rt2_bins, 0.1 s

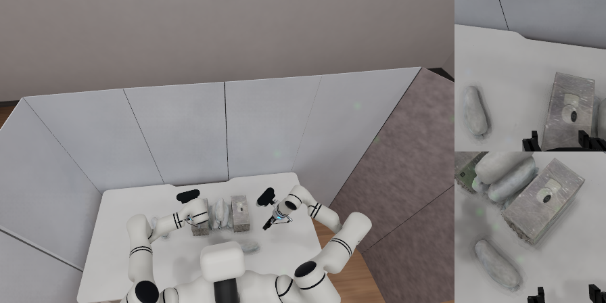R 336 -224 164, 14 14 -98, 69 -73 0, 61. L 405 138 163, 37 18 -91, 23 -97 -10, 62. Camera -115 -5 1291, 63 -4 -78, -9 -100 -2

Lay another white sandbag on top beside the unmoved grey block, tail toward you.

0 120 135 122 125 129 151 1 126 148 124 122 135 140 0
